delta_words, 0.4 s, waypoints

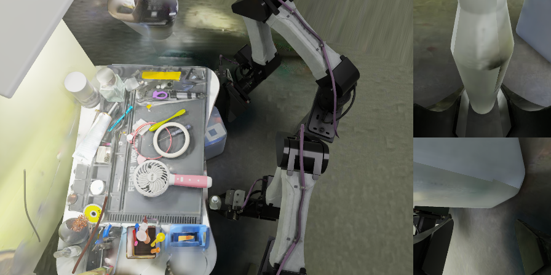R 76 1000 380, -73 29 -62, -6 88 48, 82. L 26 1009 82, -97 20 15, 16 1 99, 36. Camera 814, 0 96 29, 100 0 0

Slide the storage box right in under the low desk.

R left 2 up 17 away 68 tipaway 7 cw 9 tipleft 6 open 1 L left 32 up 2 near 5 tipaway 1 ccw 8 close 12
